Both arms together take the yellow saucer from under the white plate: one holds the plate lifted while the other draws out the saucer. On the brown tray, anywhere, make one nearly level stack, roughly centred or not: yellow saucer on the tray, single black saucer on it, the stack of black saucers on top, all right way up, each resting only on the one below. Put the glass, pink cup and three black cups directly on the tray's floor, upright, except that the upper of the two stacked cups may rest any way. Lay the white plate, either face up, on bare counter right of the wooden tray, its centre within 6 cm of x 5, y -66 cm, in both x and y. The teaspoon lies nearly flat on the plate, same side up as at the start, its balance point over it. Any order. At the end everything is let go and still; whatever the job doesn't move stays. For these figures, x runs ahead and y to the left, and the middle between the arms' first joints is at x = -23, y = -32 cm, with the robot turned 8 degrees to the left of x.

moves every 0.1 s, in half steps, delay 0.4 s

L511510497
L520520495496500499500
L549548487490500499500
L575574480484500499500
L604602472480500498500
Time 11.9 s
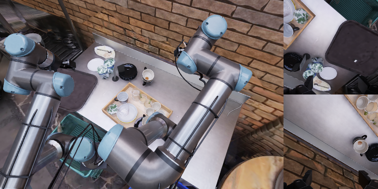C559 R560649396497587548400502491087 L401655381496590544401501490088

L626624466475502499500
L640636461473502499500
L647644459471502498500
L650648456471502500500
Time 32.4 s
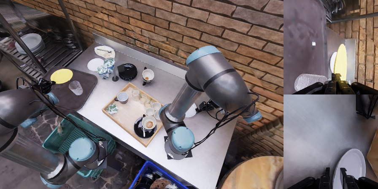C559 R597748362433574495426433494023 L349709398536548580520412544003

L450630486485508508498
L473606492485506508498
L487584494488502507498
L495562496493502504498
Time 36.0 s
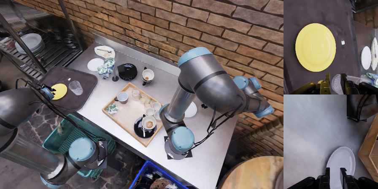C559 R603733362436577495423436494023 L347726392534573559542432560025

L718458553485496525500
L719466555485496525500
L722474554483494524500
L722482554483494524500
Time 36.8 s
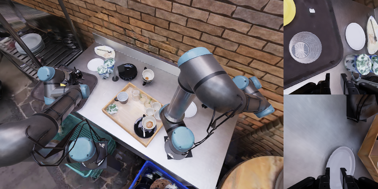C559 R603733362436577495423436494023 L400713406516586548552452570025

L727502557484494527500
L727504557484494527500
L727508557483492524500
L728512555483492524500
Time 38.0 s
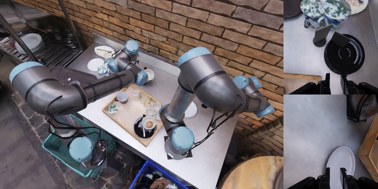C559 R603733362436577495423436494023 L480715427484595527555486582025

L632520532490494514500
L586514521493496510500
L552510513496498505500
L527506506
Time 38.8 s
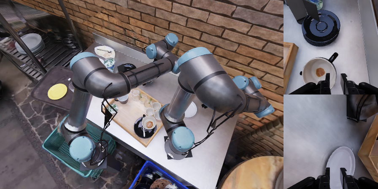C559 R603733362436577495423436494023 L519719436468593516551503586025

hold
hold
hold
L498508499
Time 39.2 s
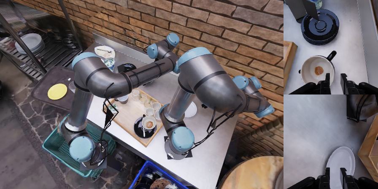C559 R603733362436577495423436494023 L520719437468593516551503586025

L496514501
L492524500
L487534501
L485540502
L485544502
L482546503
L482548505
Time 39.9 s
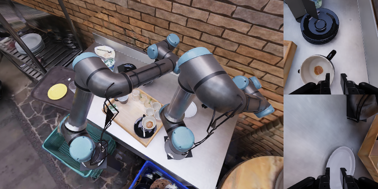C559 R603733362436577495423436494023 L520721437468593516551503586025

L484544506
L484540506
L488530505
L491520504
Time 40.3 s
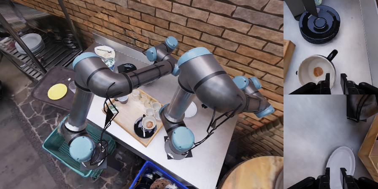C559 R603733362436577495423436494023 L519726437468593516551503586025

L493512502499500502476
L496506501499500502476
L496502501499500502476
hold
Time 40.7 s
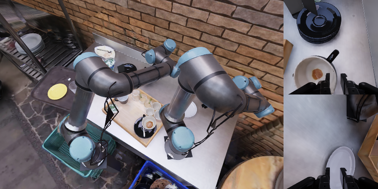C559 R603733362436577495423436494023 L517730437468593516551503586025

L498486501500500500485
L499474502500500500495
L499456502500500500495
L502438501501500498495
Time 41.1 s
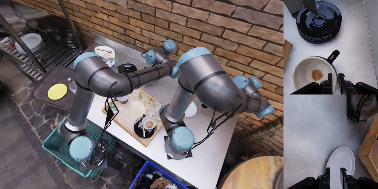C559 R603733362436577495423436494023 L517732438468593515551503586011

L502412501
L502394501
L502398501
L502410501
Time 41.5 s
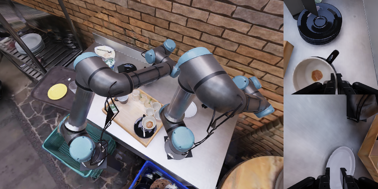C559 R603733362436577495423436494023 L516730438467593515551504586006

L502434499
L502456499
L502472499
L502484499
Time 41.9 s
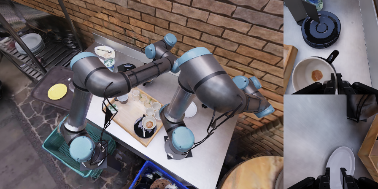C559 R603733362436577495423436494023 L516720438467593515551504586006

L502488499
L502492501
L502494501
hold
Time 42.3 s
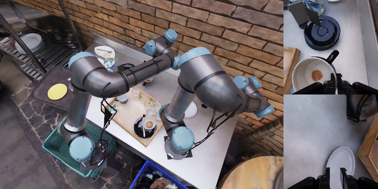C559 R603733362436577495423436494023 L516714438467593515551504586006

hold
hold
hold
hold
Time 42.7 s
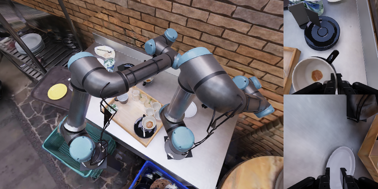C559 R603733362436577495423436494023 L516713438468593515551503586006

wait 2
R484494497501500498500 L485496500
R470490497502500494500 L469490499
R426476495503500484500 L425474499495500496495
R387464494503500476500 L385456500493500496495
R348450493504500466500 L346440501490500493495
R319442491503500459500 L316430501488500492495
R299444490505500454500 L296430499488500490495
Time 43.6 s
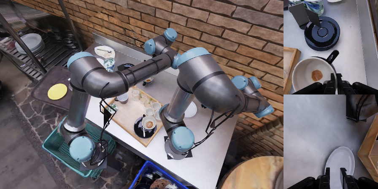C559 R601732362438578495422437494023 L514712438468594515551503586006

R287450488506500452500 L284432498486498490495
R279468486506500450500 L276442498486498490495
R275482485507500448500 L272450496486498490495
R276494477507500446500 L268462497486500490495
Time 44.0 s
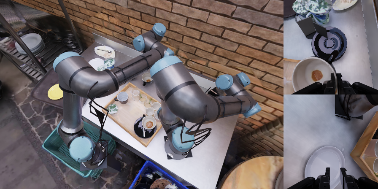C559 R585726362448585496415448493023 L499706438470595512551505586006

R276500468508500444500 L266472497486500490495
R283502445510500445500 L266484497484500489495
R288502426510500445500 L266494497484500489495
R297508404511502447500 L266508497484500489495
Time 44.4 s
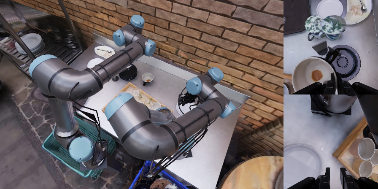C559 R559721361467594498406467492023 L472698439474596506550508586006

R303514389511502447500 L268520497484500489495
R317530383511502449500 L270538498486500490495
R329546378510502451500 L272552496486500490495
R359546397510500459500 L278574496486500492495
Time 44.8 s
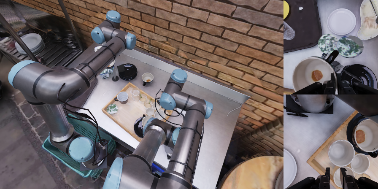C559 R533721356490600499401490492023 L444696439479598500551511585006

R388544413508500467500 L285592496486502492495
R427532441506500479500 L290608498486502492495
R458520465504500487500 L297620497486502492495
R478510481502500492500 L307630496486500492495
